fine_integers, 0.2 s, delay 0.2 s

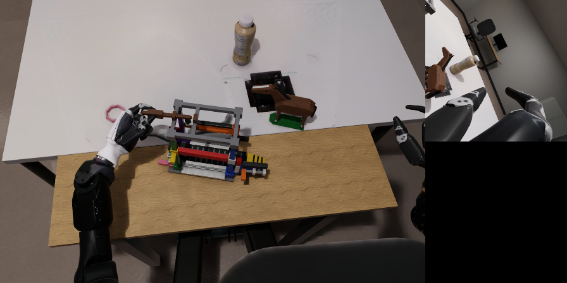R 427 -341 316, 85 52 -1, 25 -38 89, 24, tips -1 93 171, -1 138 178, -14 100 120, -32 100 120, -50 102 118. L 524 171 222, 10 -87 48, 98 1 -17, 12, tips -1 105 162, -4 137 172, 7 102 116, 26 106 115, 44 111 111. Camera 117 64 872, 44 -3 -90, -8 -100 0
42746,-34117,31623,13602,14684,19005,2432,-66,9261,17100,-135,13830,17833,-1432,10005,11976,-3201,9991,11958,-5034,10237,11836,52433,17063,22155,6985,9579,-14861,1219,-106,10476,16155,-383,13740,17247,728,10207,11602,2625,10631,11483,4424,11089,11136

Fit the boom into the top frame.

42745,-34097,31623,13602,14693,19009,2873,-66,9307,17084,-133,13794,17826,-1432,10005,11976,-3198,9995,11942,-5034,10237,11836,52249,16660,22207,7066,9439,-14919,0,-109,10453,16168,-381,13729,17244,728,10208,11600,2624,10631,11482,4424,11089,11136
